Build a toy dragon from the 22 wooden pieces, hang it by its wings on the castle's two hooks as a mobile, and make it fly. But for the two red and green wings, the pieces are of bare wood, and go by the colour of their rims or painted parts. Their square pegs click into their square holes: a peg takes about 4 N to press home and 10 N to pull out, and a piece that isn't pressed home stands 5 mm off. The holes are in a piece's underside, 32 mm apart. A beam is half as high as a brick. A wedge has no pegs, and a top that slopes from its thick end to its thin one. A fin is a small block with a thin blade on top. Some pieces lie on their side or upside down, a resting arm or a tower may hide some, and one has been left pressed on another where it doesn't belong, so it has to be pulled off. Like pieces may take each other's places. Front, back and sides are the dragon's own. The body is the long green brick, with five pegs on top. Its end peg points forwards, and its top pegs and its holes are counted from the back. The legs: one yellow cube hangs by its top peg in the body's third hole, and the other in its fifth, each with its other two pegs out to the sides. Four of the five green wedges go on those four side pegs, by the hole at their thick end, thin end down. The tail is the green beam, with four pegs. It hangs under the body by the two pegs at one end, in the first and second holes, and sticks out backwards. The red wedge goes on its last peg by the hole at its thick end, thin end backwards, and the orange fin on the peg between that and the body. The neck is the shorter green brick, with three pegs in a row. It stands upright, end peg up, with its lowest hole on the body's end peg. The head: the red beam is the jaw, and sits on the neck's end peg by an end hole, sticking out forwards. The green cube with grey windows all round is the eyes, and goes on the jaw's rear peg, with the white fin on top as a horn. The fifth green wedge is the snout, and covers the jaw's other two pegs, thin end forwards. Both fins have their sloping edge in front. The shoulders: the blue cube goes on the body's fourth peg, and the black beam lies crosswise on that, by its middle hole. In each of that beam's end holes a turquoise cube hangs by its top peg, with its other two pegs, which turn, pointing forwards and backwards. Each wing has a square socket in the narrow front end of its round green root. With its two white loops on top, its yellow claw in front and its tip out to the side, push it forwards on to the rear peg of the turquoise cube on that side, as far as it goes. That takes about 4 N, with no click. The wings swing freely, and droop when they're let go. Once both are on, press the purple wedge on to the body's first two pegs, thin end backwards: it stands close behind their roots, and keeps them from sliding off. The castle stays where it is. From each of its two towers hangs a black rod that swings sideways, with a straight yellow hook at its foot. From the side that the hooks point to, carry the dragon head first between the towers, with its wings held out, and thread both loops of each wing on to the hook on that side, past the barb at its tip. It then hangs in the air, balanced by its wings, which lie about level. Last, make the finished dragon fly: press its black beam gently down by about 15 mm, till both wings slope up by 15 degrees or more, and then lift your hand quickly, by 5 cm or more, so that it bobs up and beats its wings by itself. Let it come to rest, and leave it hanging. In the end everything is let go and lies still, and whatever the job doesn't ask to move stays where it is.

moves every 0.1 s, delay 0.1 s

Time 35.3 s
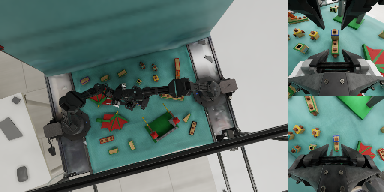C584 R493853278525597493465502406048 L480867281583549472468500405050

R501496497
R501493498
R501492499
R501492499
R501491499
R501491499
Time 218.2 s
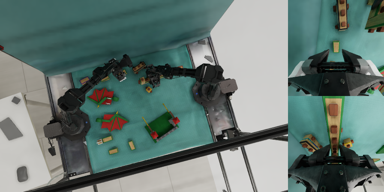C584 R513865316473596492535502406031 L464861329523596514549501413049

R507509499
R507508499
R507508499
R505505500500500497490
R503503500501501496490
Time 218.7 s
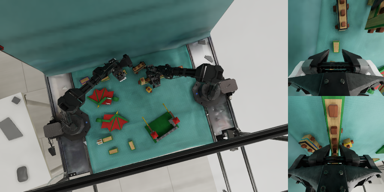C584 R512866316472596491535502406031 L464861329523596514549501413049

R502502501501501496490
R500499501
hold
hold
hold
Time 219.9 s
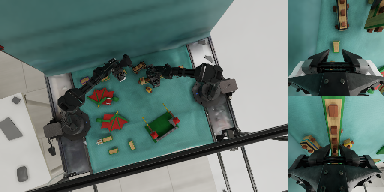C584 R513866317476597492534501406031 L464861329523596514549501413049

R499476496500493501490
R497467492500487502490
R495470487500479502490
R494476484500475502490
R495484483499475503490
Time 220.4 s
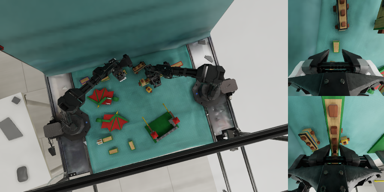C584 R512858313479597487554500416031 L464861329523596514549501413049

R495488484499477503490
R496496487499482503490
R496505489499486503490
R498511494499492501490
R499512497499496501490
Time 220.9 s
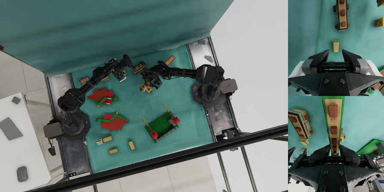C584 R511857308481596480574501433031 L464861329523596514549501413049

R500508499
R502505500
R503503500
R504503500
R504503500
R504503500
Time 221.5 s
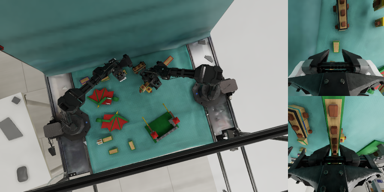C584 R510859308480596480575502434031 L464861329523596514549501413049

R503503500
R502502501
hold
hold
hold
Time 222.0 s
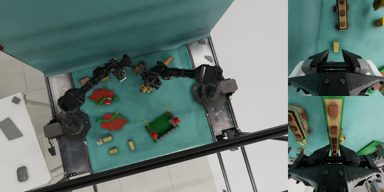C584 R511859307480596479575501434031 L464861329523596514549501413049

hold
R504502497
R509503493
R512503490
R512500488
R508498490
R504498493
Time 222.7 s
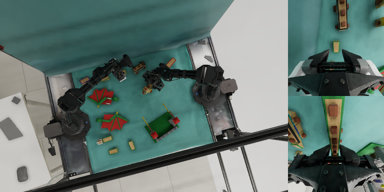C584 R516863305482596479575500434031 L464861329523596514549501413049

R500498497
R499498498
R499497497
R500497497
R500497498
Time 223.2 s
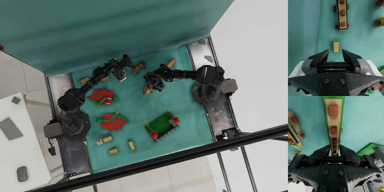C584 R516863305481596479575500433031 L464861329523596514549501413049

R500497497
R500497498
R500497497
R499497499
R499498499
R499498500
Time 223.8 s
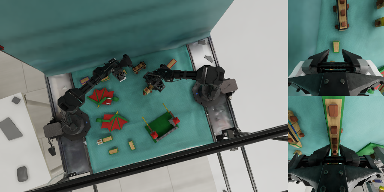C584 R516863304481596479575501434031 L464861329523596514549501413049

hold
hold
hold
hold
R499500500
R499500499
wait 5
R499501500
R499502501
R500504501
R500505501
R500505501
R501505500
R502505500
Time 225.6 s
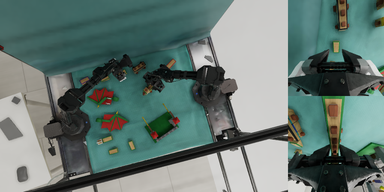C584 R515863304479596480575502434031 L464861329523596514549501413049

R502505501
R502506501
R502505500
R502504501
R502502501
R502503501
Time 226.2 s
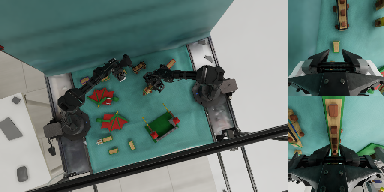C584 R515863304480596479575502434031 L464861329523596514549501413049

R501498500
R500494500
R500495500
R498495501
R498497501
R497497501
R497498501
R497498501
R498497501
R498497501
R498497501
R498497501
R498497500
R498497500
R498497500
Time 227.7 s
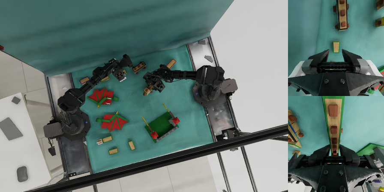C584 R516864304481596479575500434031 L464861329523596514549501413049

R498497501
R498497500
R498498501
R498498501
R498498500
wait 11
R501500500
R502500500
R503501500
R503502500
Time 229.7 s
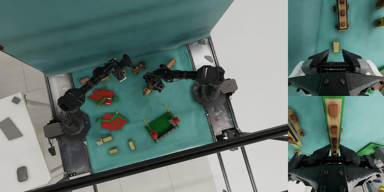C584 R515863304480596479575502434031 L464861329523596514549501413049

R502502500
R503502500
R503503500
R503502500
R503502499
R502502500
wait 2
